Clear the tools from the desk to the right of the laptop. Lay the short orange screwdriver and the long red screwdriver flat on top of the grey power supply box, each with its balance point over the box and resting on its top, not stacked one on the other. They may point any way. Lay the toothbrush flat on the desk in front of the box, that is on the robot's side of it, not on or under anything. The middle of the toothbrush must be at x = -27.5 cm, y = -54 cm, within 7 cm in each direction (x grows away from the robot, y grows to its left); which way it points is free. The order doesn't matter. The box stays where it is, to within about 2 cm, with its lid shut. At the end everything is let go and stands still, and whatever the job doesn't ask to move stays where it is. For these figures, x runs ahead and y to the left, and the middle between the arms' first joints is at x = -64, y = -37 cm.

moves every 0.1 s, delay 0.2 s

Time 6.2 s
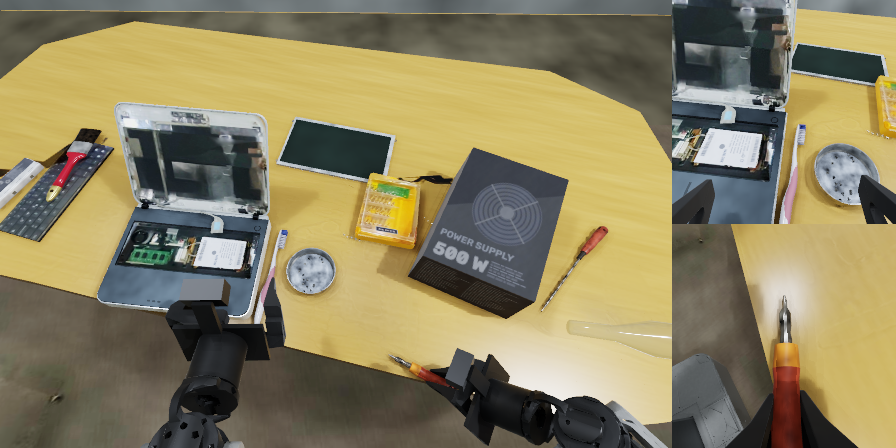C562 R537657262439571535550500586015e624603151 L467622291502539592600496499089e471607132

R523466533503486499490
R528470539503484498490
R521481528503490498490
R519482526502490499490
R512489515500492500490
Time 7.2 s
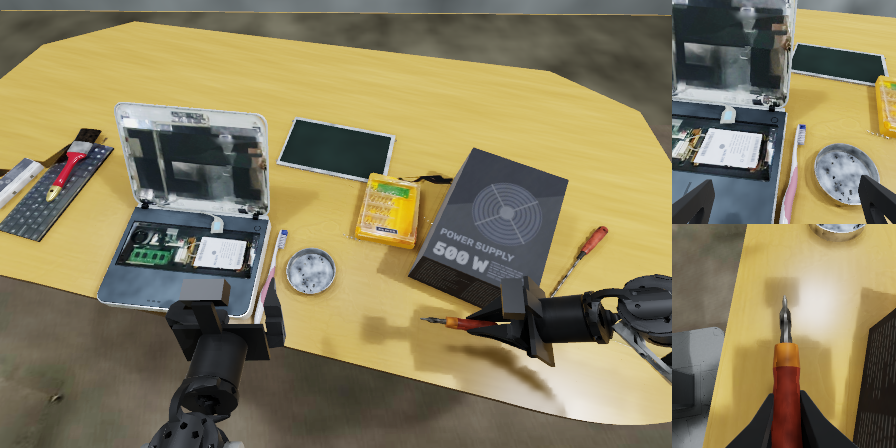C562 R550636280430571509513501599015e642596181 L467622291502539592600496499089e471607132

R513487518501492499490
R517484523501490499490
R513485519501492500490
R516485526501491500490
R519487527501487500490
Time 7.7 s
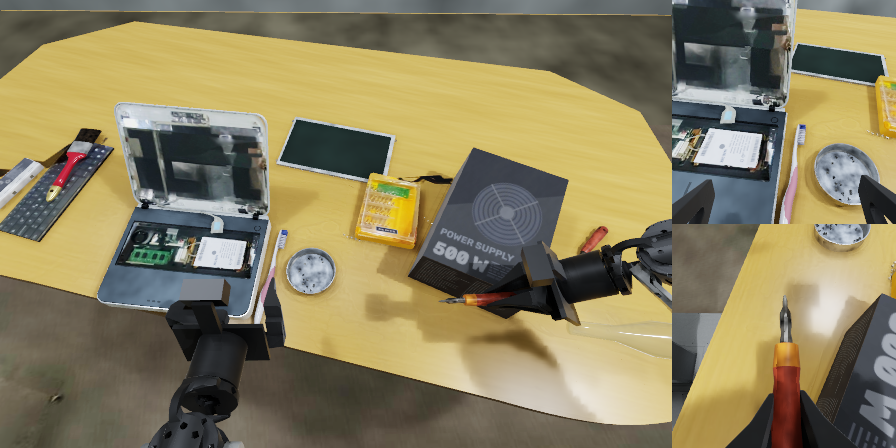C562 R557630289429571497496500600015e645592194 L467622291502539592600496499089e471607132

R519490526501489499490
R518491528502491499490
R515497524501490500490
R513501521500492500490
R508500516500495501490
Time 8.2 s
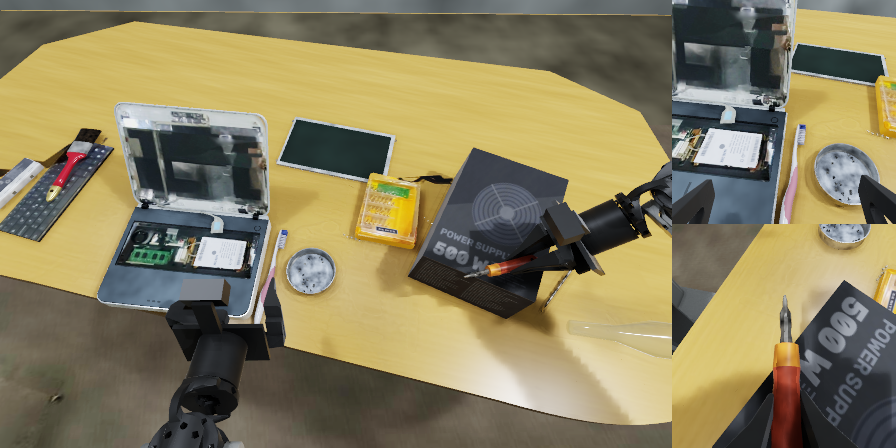C562 R565627298432572485478500598016e645589206 L467622291502539592600496499089e471607132

R505502511501496501490e503490516
R503504509501496500490e505488515
R505504509501497499490
R509501511501498500490
R506501508
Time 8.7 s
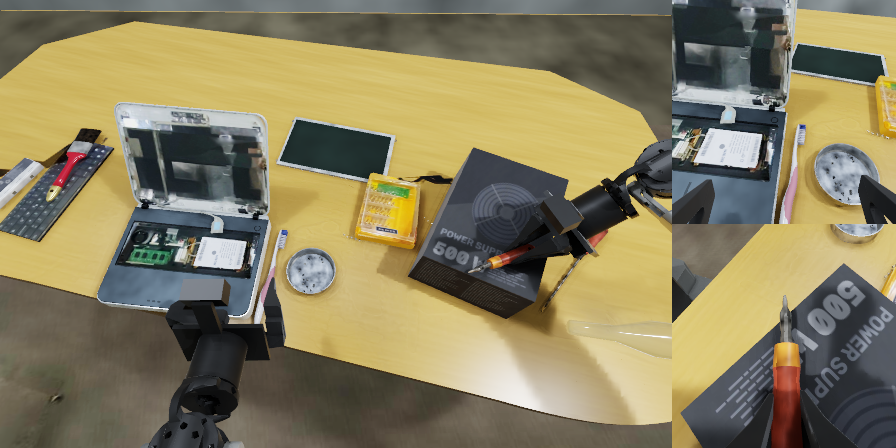C562 R568630303433571478468500595016e644586215 L467622291502539592600496499089e471607132

R503501505e505491508
R500503502e507490507
R502504503500499499490
R504503503
R502502502
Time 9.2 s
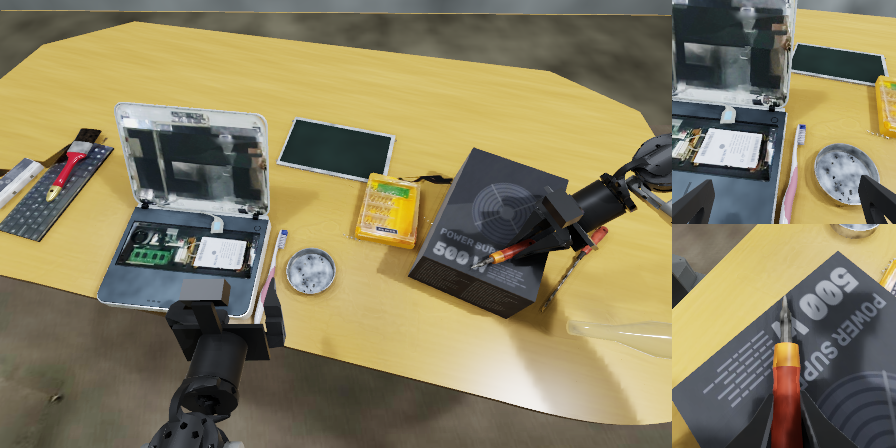C562 R569632306433570476466500594016e645584218 L467622291502539592600496499089e471607132

hold
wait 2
R501501500500500500530
R500501500500500500530
R500501500500500500524
R500499499500500500505
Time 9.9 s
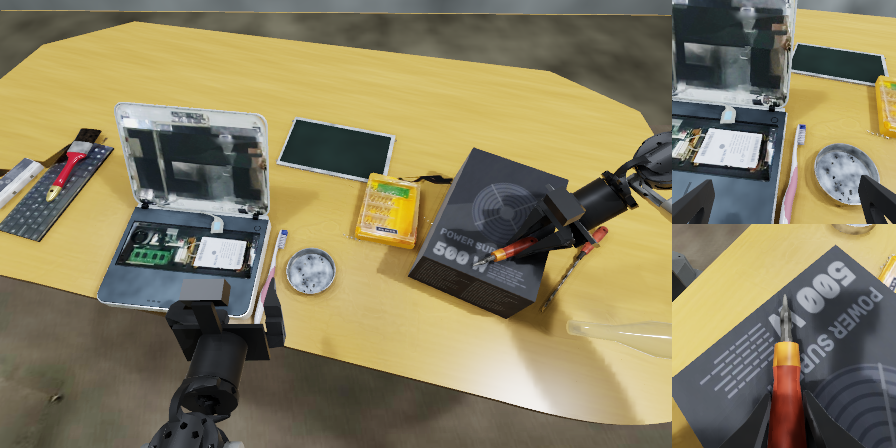C562 R570632307433571477466499594030e645583218 L467622291502539592600496499089e471607132

hold
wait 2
R505487502500499500500
R511475504500498500500
R523476509501496499500
R532478516503496499500e515477512
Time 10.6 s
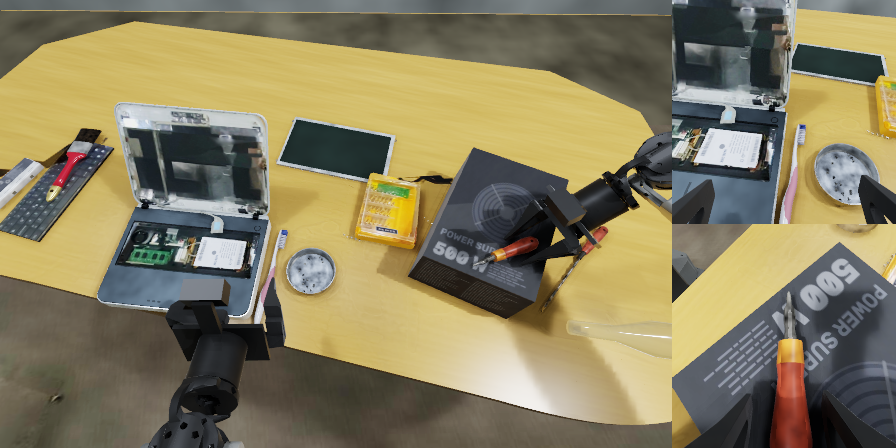C562 R571631306434571475465500594043e646582219 L467622291502539592600496499089e471607132

R525486514502497499500e514478511
R530495512501497498500
R533499514502496498500
R531504513501496498500
R530507512501495499500e504485513
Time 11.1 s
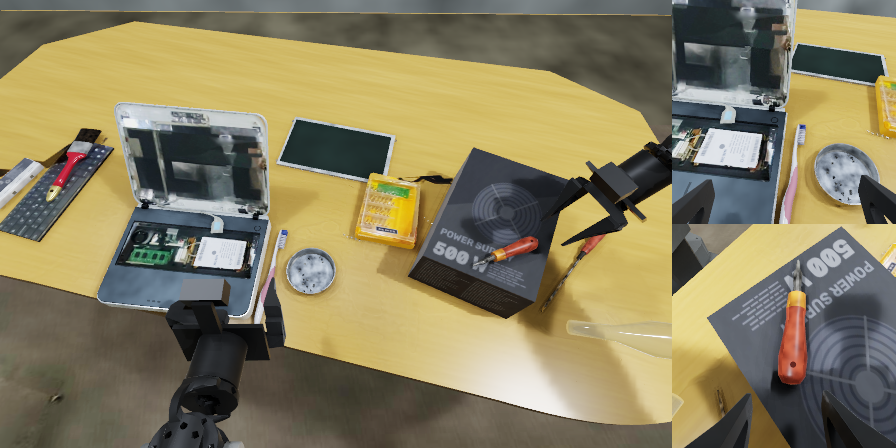C562 R585624311438574472458499591043e651574223 L467622291502539592600496499089e471607132

R531509514502495499500e504483515
R532507516502495498500
R535505518502496498500
R532509516502496499500
R528512514502495499500e497488517
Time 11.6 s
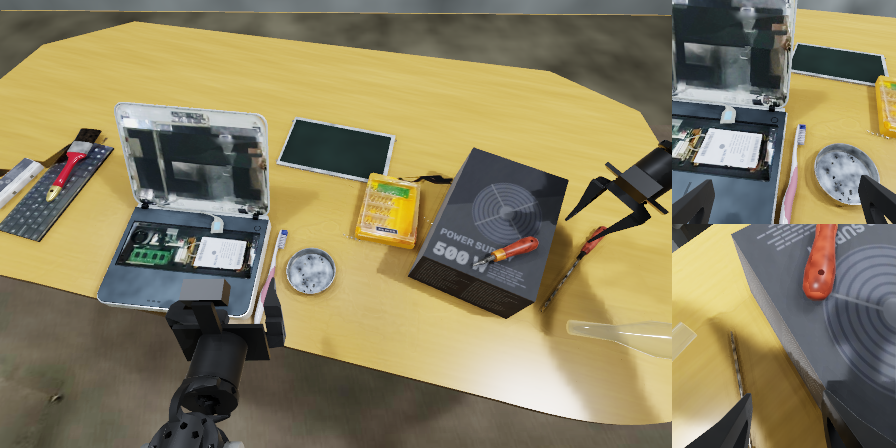C562 R601631315444576467449500586043e651570229 L467622291502539592600496499089e471607132

R526514512501495499500e496486520
R530509516502495499500
R530503520503496499500
R516501513
R511504509501498500500e497489514
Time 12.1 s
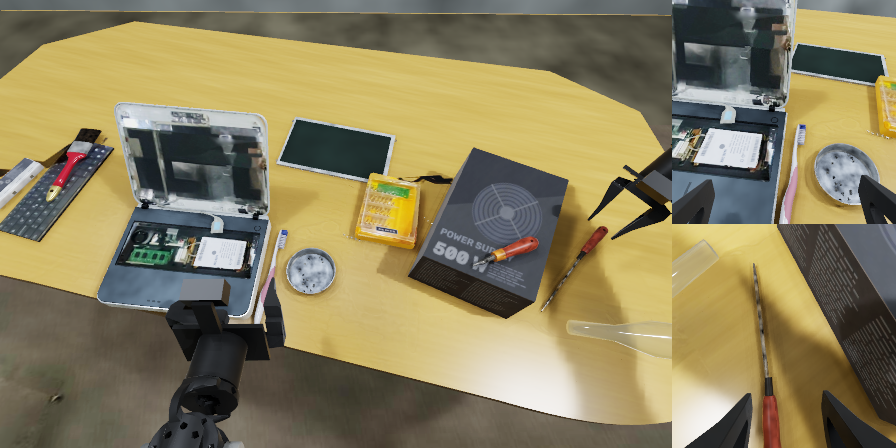C562 R618638320450578463441500580043e648566236 L467622291502539592600496499089e471607132

R510506508e497487515
R513502511501498499500
R511495514
R506498510502499501500
R504502505501498501500e498492508
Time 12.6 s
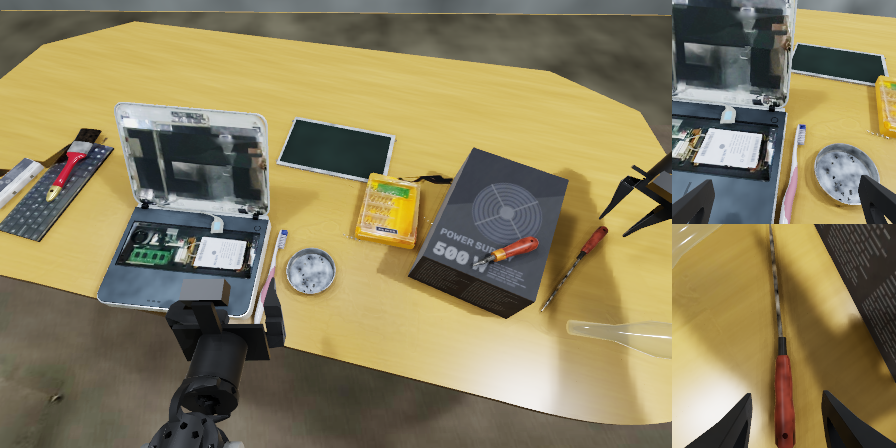C562 R625642323453580461437501578043e645563242 L467622291502539592600496499089e471607132

R502502503e499490509
R504498507
R504494512503500501500
R504498508
R499500503
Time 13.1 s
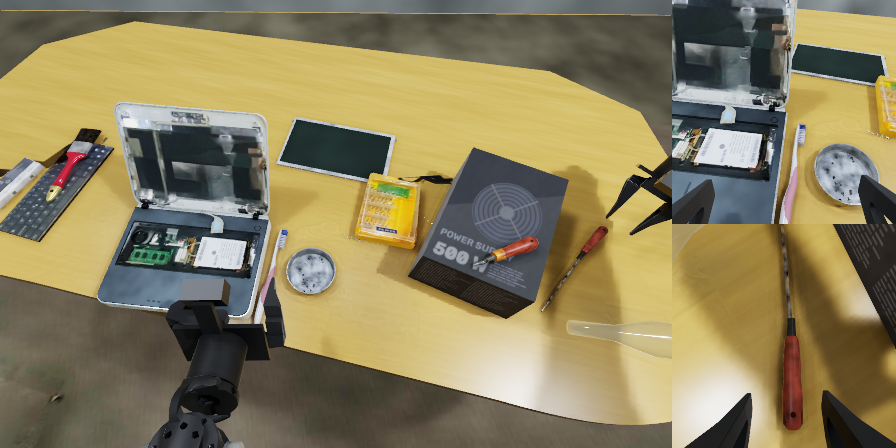C562 R630643325455580461435501576043e644560246 L467622291502539592600496499089e471607132

R497500502e500495504
R498499501e500495503
R499496504
R498495505
R497498503
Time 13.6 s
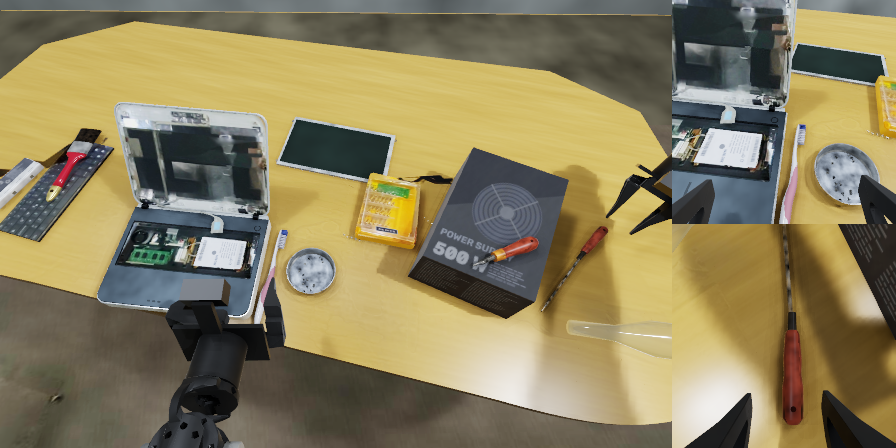C562 R630644325455580460435501576043e643560247 L467622291502539592600496499089e471607132

R498498502
R499498502
R499498502
R498498502
R498498502
R498498502
R498498502
R498498502
R499499502
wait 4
R492510495
R485520490
R484523487499499499500
R491520486
R493517489
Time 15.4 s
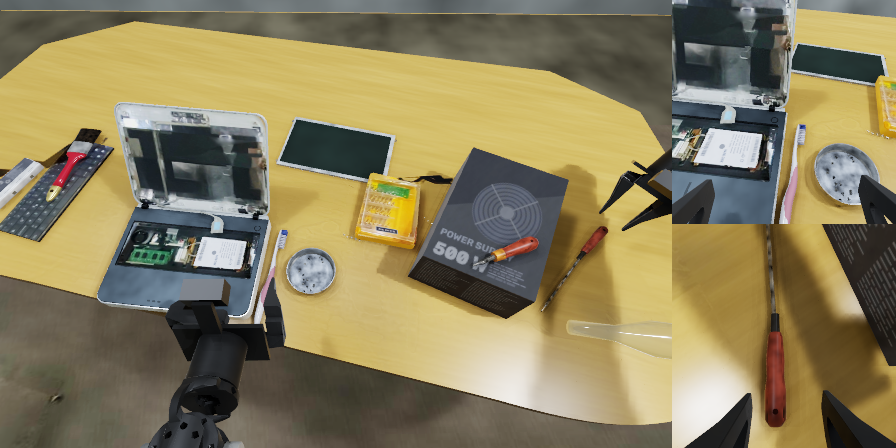C562 R627646326454581463436498576043e643560246 L467622291502539592600496499089e471607132

R493514492e500499500
R492514492e501498501
R494509494
R495504499
R496504498
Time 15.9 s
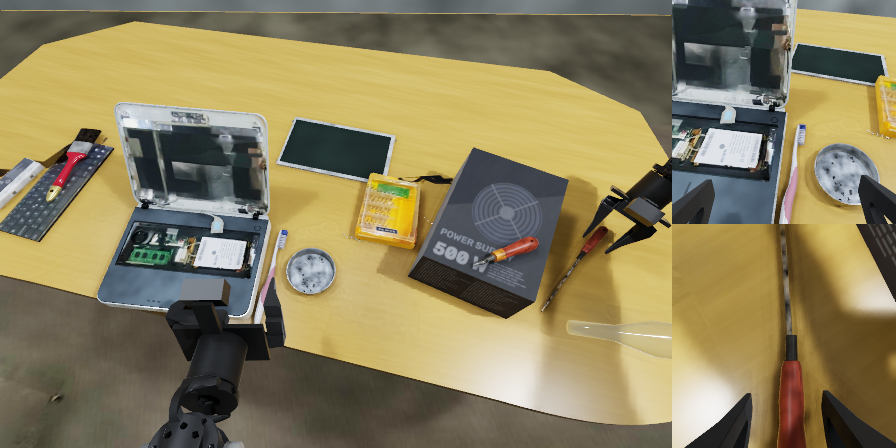C562 R623655320455580460435501576043e643562245 L467622291502539592600496499089e471607132

R496506496
R496508495
R496508495
R497507495499499500460
R498505495499499500460
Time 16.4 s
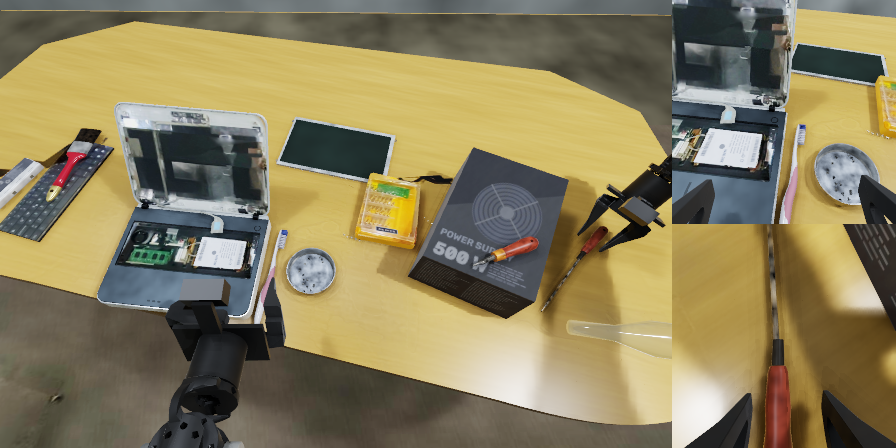C562 R622655321454581462435499576043e643562245 L467622291502539592600496499089e471607132

R498504497499500500472
R499503497499500500486
R499503497499500500486
R500503497499500500486
R500503496
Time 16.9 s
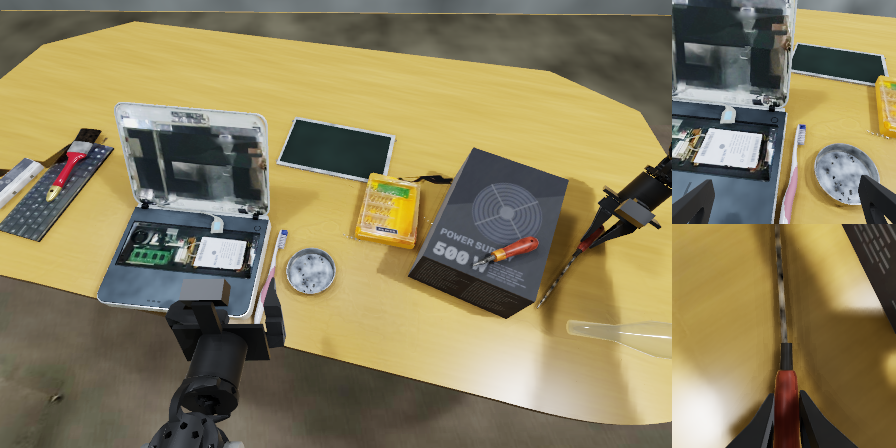C562 R620656321454580462435499576015e644562245 L467622291502539592600496499089e471607132

R500504496
R500504497
R500504496
R500503497
R499503497
R499503496
R499504496
R500503497
R501503496
R500503497
R500503497
R500504496
R500503496
R499503497
R500503497
R500503496
R500503496
R500503497
R500504497
R500504496
R500503496
R499503496
R500503497
R501504497
R500486496
R499467497500501499490
R502453497500502499490
R508444502501504500490
R505444504501505500490
R500448502500504499490
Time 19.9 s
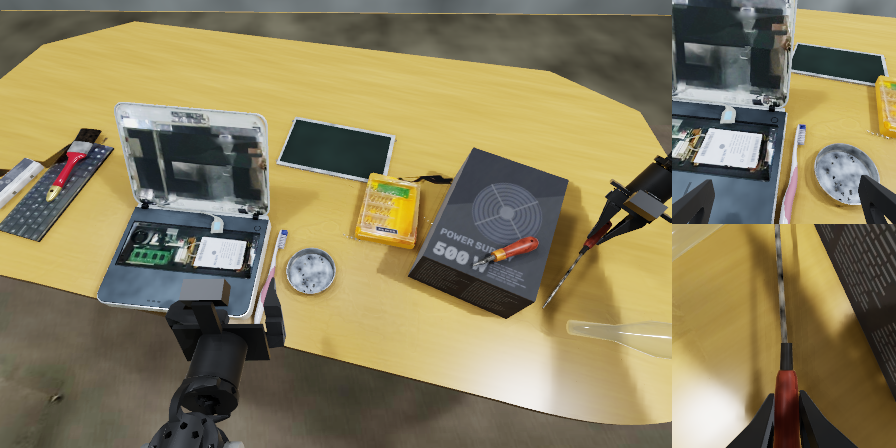C562 R619641319454580462436500577015e651556241 L467622291502539592600496499089e471607132

R485459505500503500490
R472468510500504501490
R464480512500503501490
R462489512500502500490e492492514
R462494512500502500490e490493516
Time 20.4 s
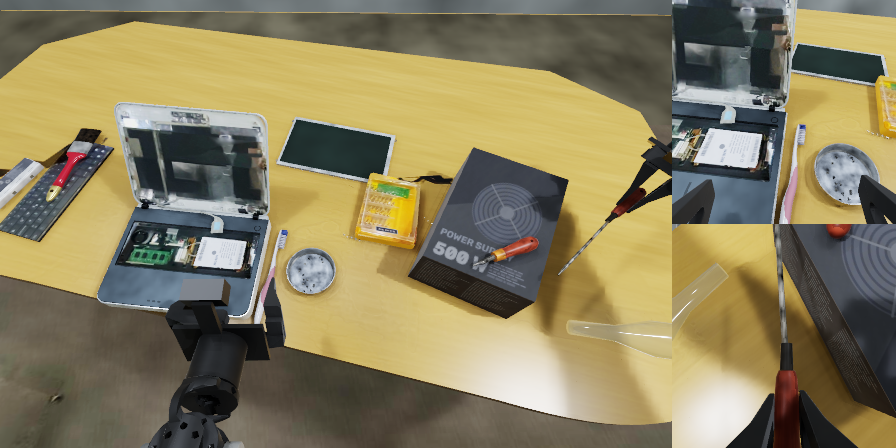C562 R614623322452580465442501582015e657548239 L467622291502539592600496499089e471607132

R463494514500502500490
R463496515501503501490
R464500512
R468508509500502500490
R471512509
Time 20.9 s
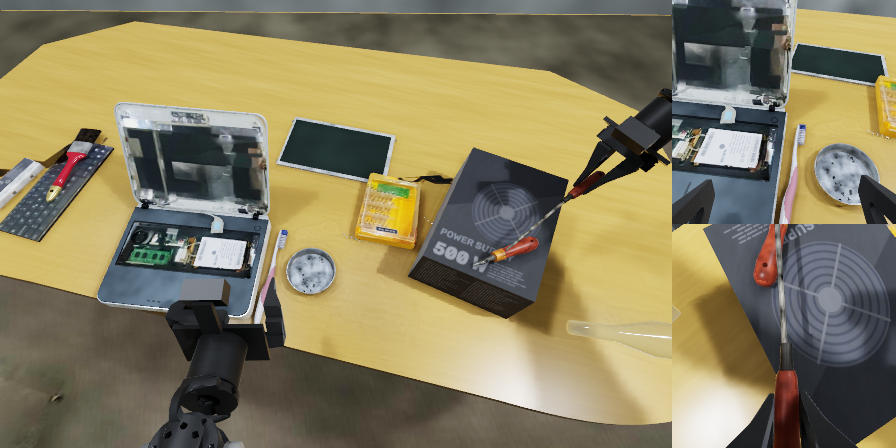C562 R596621328450580467446501584015e652547246 L467622291502539592600496499089e471607132

R477514507499501500490
R485512504
R489513501499501499490
R492515499
R494516499
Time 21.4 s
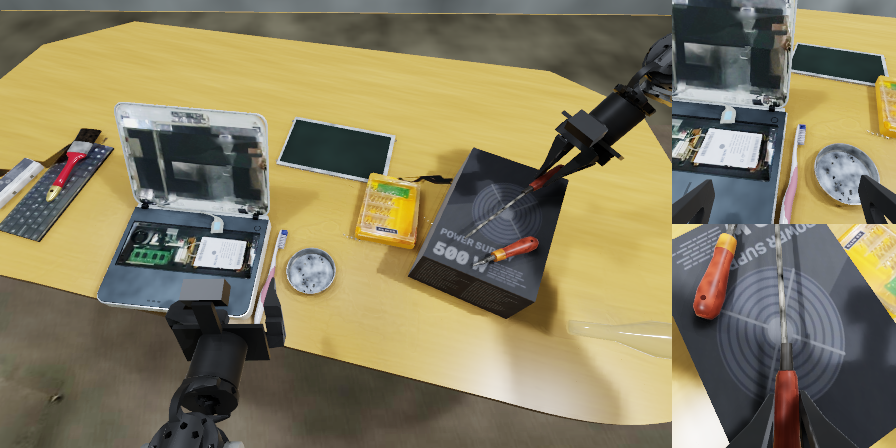C562 R584623334448580469448499585015e645550251 L467622291502539592600496499089e471607132

R496514499499501500490
R495511499
R495510499e497499503
R497510498e498499503
R498509498
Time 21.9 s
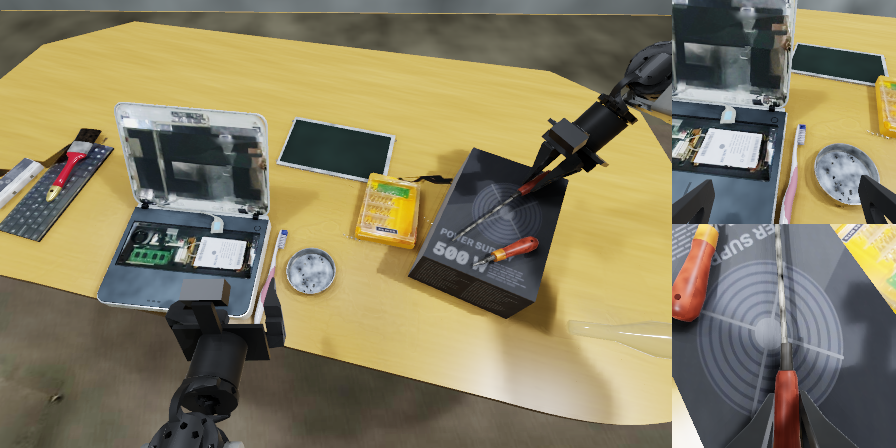C562 R582629334449580470449500586015e642552253 L467622291502539592600496499089e471607132

R498507499
R498506499
R498504499
R499504499
R499504498
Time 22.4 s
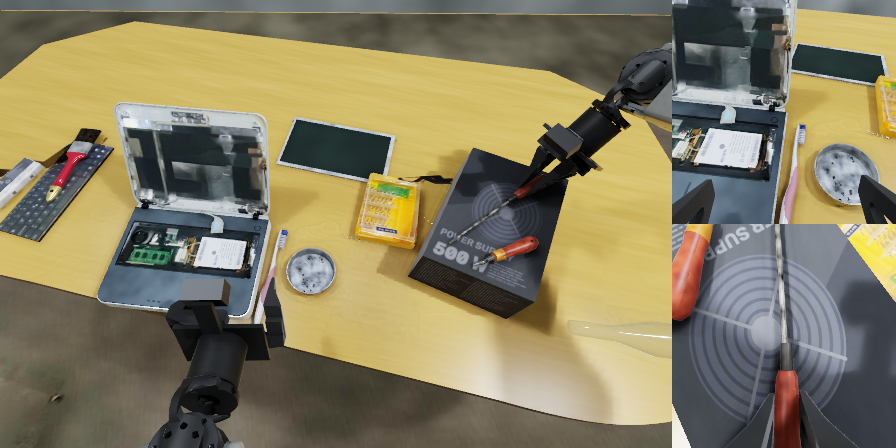C562 R582630334448580469449500586015e642552253 L467622291502539592600496499089e470607132

R499504498
R499504498
R499504498
R499504498
R499504498
R499504498
R499503498500501500532 L486493500
R499503498500500500532 L473487500
R501503498500500499526 L464482501
R501486498499500499492 L468483501
R500469499500500500487 L473484501
R500467500500499500493 L479486501
R498463503502499500491 L487490501
